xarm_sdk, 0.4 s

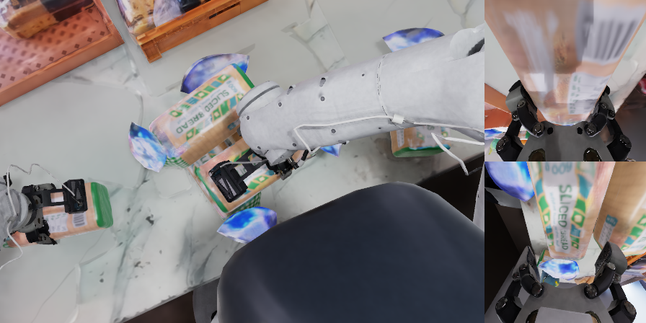R 317 -83 252, 0 -1 -100, 98 20 0, 119. L 406 411 124, -1 1 -100, -98 20 1, 109. Camera 193 28 1072, 15 -7 -99, -41 -91 0
right.set_servo_cartesian([317.1, -82.9, 252.3, 180.0, 0.5, 101.3])
right.set_gripper_position(842)
left.set_servo_cartesian([405.9, 411.1, 124.0, 179.4, 0.3, -101.7])
left.set_gripper_position(774)

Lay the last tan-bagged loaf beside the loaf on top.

right.set_servo_cartesian([300.5, -190.0, 283.1, 179.7, 0.5, 113.5])
right.set_gripper_position(850)
left.set_servo_cartesian([391.1, 352.0, 220.1, 180.4, 0.7, -118.6])
left.set_gripper_position(567)
